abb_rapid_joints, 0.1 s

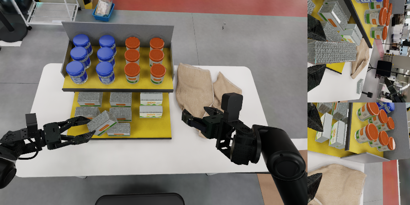R joints -1 -46 -7 -139 -104 59 -54, 434 -198 238, 72 26 -64, 20 -96 -17, 82. L joints 16 56 0 -110 41 8 -50, 389 192 159, 35 -88 -32, -90 -41 13, 45. Camera 149 -2 866, 44 -6 -89, -2 -100 6
T_ROB_R: MoveAbsJ [-1.2,-46.0,-7.5,-138.8,-104.0,59.2,-53.7], vmax, fine, tool0;
T_ROB_R: g_MoveTo 81.6;
T_ROB_L: MoveAbsJ [15.8,55.7,0.5,-109.7,41.4,7.8,-50.4], vmax, fine, tool0;
T_ROB_L: g_MoveTo 45.4;

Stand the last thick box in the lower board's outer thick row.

T_ROB_R: MoveAbsJ [-1.4,-46.2,-7.3,-138.6,-104.2,59.3,-53.7], vmax, fine, tool0;
T_ROB_R: g_MoveTo 82.4;
T_ROB_L: MoveAbsJ [7.2,59.4,-3.7,-104.1,36.5,7.5,-57.7], vmax, fine, tool0;
T_ROB_L: g_MoveTo 0.0;
